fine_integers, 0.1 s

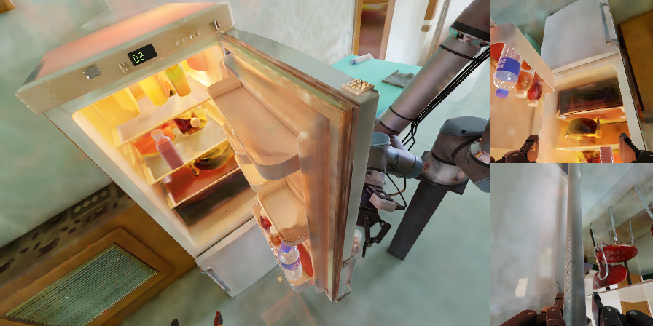R 86 101 176, -27 82 -50, -95 -31 0, 34. L 243 472 303, 64 -57 -51, 67 75 0, 87. Camera 12 381 808, 62 -39 -68, -69 -67 -25
8570,10139,17640,-18674,13554,10791,3355,24293,47195,30305,7623,19893,-4317,8733

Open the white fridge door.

7857,7862,17640,-19050,13202,11007,3293,24297,47190,30310,7626,19893,-4305,8735
